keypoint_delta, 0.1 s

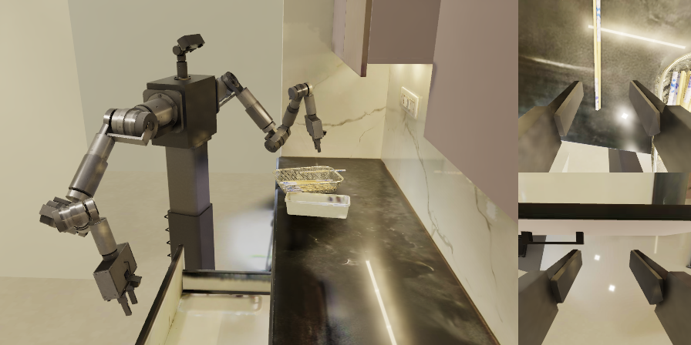R -356 779 1060, 24 97 -2, -6 -1 -100, 43. L 285 648 2122, 21 98 2, 15 -1 -99, 42. Camera 989, 0 34 94, 100 0 0

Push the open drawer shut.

R502505498499500498500501507 L500500500501500495499500504
